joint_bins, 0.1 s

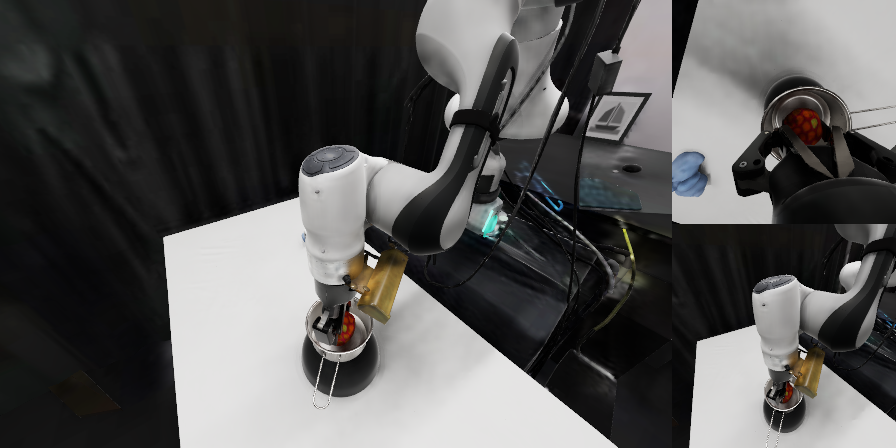R joints 25 26 -13 -121 10 146 61, 564 115 99, 0 0 -100, 83 55 0, 54. Camera 713 357 540, -43 -70 -56, -85 53 -2

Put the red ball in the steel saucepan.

128 128 128 128 128 128 128 211
